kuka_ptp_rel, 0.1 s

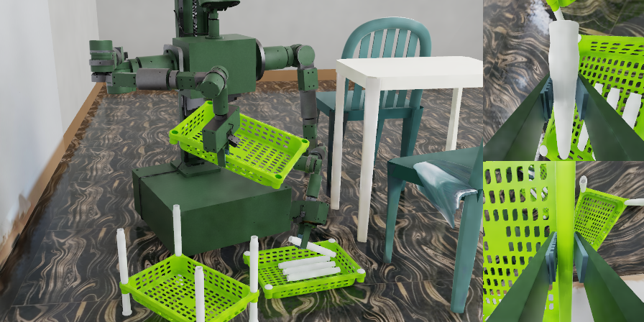R joints 7 69 -4 -68 112 94 11, 497 -210 538, -22 15 -96, 57 -79 -25, 17. L joints -98 -88 134 -95 -12 65 45, 497 84 180, 34 -46 -82, -94 -10 -34, 22. Camera 1907 -905 1111, -83 44 -34, 47 88 0

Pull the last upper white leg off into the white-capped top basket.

R: GRIP(0.0)
L: PTP_REL {A1 0.18, A2 -0.03, A3 0.00, A4 -0.10, A5 0.16, A6 -0.02, A7 -0.08}
L: GRIP(0.2)
